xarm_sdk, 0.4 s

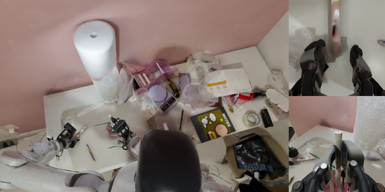R 362 244 213, 64 77 2, 77 -63 -7, 10. L 263 492 29, 47 -30 -83, -53 -85 0, 41. Camera 66 53 1303, 38 1 -92, 8 -100 2
right.set_servo_cartesian([361.6, 243.7, 213.2, -72.6, -85.8, -56.8])
right.set_gripper_position(71)
left.set_servo_cartesian([262.8, 492.3, 29.0, 179.7, -33.5, -32.0])
left.set_gripper_position(289)

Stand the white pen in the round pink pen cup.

right.set_servo_cartesian([357.8, 238.6, 146.6, -84.1, -86.1, -45.6])
right.set_gripper_position(0)
left.set_servo_cartesian([264.2, 491.9, 19.0, 179.8, -33.7, -31.8])
left.set_gripper_position(259)
